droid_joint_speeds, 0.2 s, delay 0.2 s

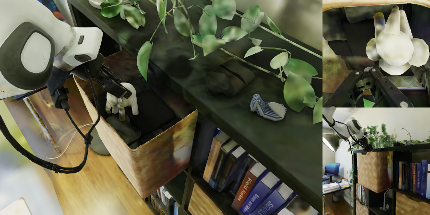R joints 29 -22 -7 -130 -33 131 47, 535 126 312, 53 -17 -83, 19 98 -8, 55. Camera 305 -297 778, 43 49 -76, 75 -66 0

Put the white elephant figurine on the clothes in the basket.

[-0.01, 0.00, 0.01, 0.00, -0.02, 0.00, 0.05, 0.74]
